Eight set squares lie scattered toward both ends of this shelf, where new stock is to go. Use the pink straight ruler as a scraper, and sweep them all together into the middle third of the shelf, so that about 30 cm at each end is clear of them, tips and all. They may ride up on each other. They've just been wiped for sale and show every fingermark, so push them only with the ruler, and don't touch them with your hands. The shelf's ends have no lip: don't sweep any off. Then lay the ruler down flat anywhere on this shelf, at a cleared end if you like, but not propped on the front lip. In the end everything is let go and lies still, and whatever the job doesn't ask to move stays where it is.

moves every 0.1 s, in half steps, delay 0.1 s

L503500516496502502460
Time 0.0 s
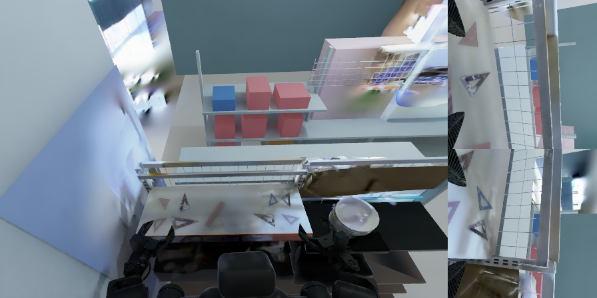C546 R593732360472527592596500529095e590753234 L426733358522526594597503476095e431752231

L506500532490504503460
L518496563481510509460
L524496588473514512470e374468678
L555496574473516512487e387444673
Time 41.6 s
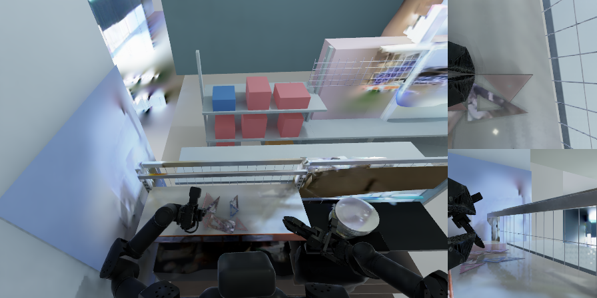C546 R565729356417500556500600500027e644673261 L467757383512582556598499481002e399720300

L476464500500500498500
L462468502499494480500
L452482501498490464500
L434498496495484450500
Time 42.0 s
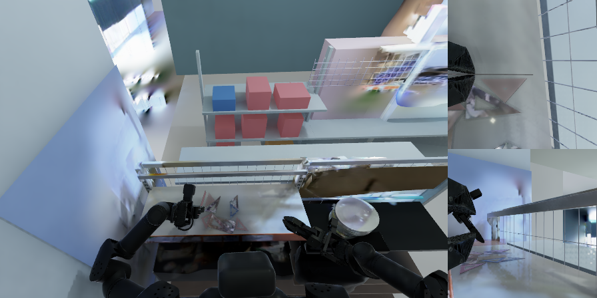C546 R565729356417500556500600500027e644673261 L465752383518581556598492481002e395714297

L426506493492482439500
L414514493490482439500
L418518491490482441500
L445522488492488467500
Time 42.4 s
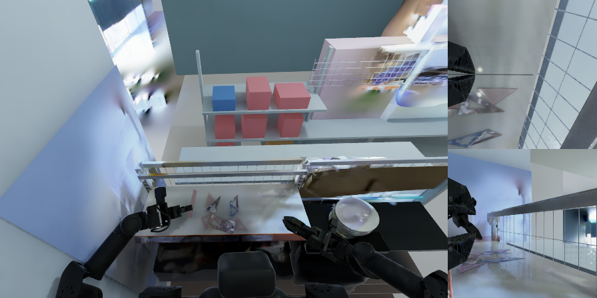C546 R565729356417500556500600500027e644673261 L452749383551565557582443492002e383698275

L453528487491490479500
L463512490492490465500
L460516495493492480500
L478514497496496494500
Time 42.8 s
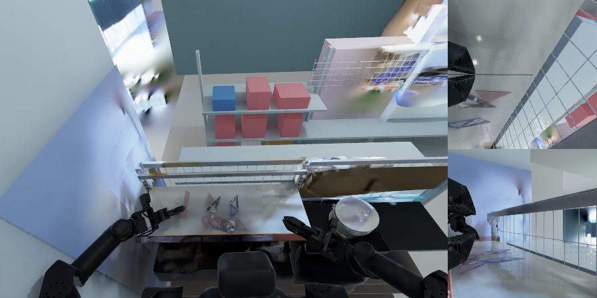C546 R565729356417500556500600500027e644673261 L444750381560555558568427499002e381682270

L496502500
hold
hold
hold
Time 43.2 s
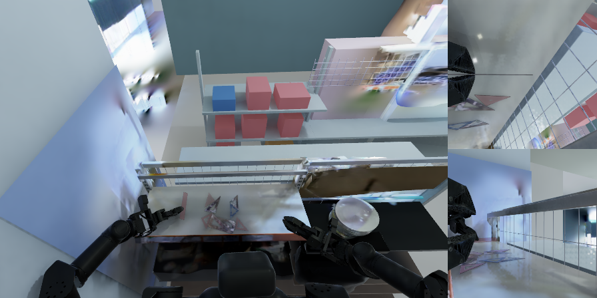C546 R565729356417500556500600500027e644673261 L442752381561554558566425501002e381682270

hold
L500504500500500500490
L500508500
L500518500
L500526500
L500524500500500500514
L500516500500500500511
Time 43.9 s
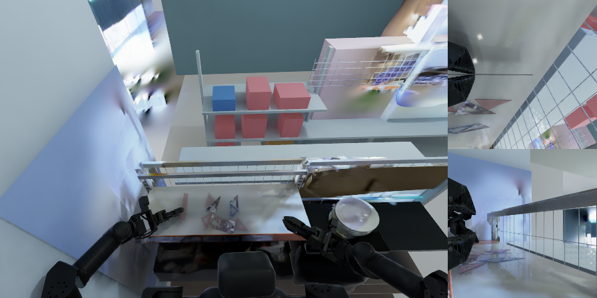C546 R565729356417500556500600500027e644673261 L442755381561554558566425500002e381685270

L498508500500500500508
L498504498
hold
hold
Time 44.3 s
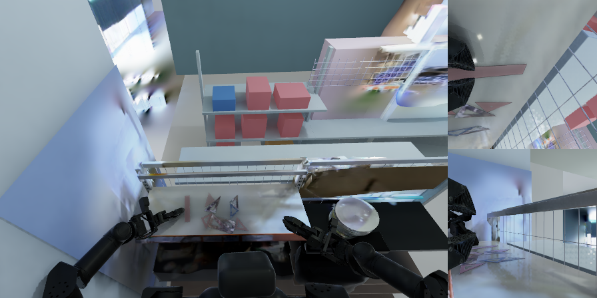C546 R565729356417500556500600500027e644673261 L441756381561554558566425500011e381686270

hold
hold
L498490496
L494478494
L487452491
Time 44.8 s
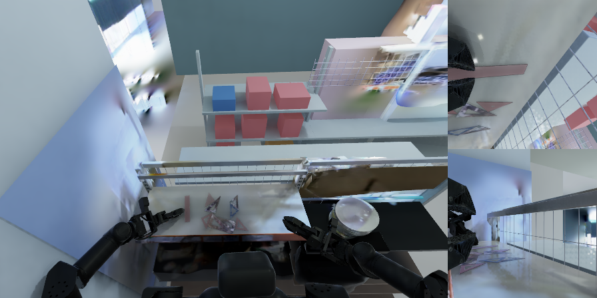C546 R565729356417500556500600500027e644673261 L441756381561554558566425501011e381685270

L483432485
L481430485500500502527
L481438485500500502527
L489460491500500500520
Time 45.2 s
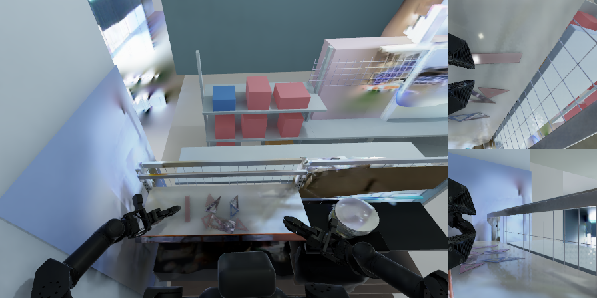C546 R565729356417500556500600500027e644673261 L438743377561554558566425501024e383671267

L494480498500500500508
L498494500
L498496502e504488500
Le504490500
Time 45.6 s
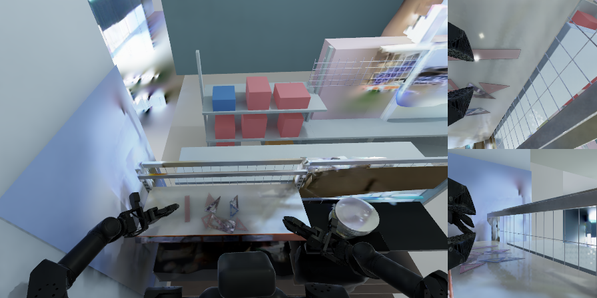C546 R565729356417500556500600500027e644673261 L437739377561554558566425501037e384667266

hold
hold
hold
hold
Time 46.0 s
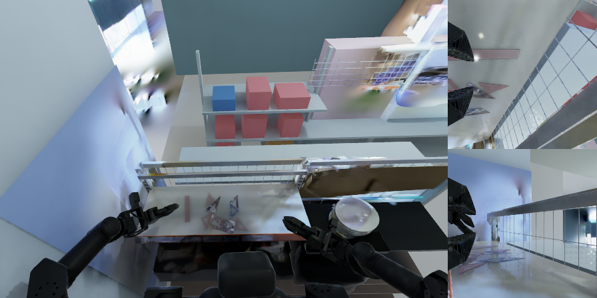C546 R565729356417500556500600500027e644673261 L437739377561554558566425501038e384666266

hold
hold
hold
hold
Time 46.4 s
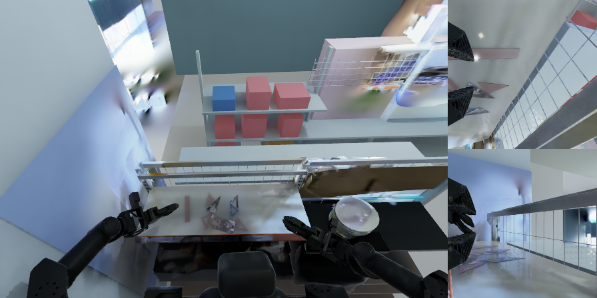C546 R565729356417500556500600500027e644673261 L437739377561554558566425501038e384666266

hold
hold
hold
hold
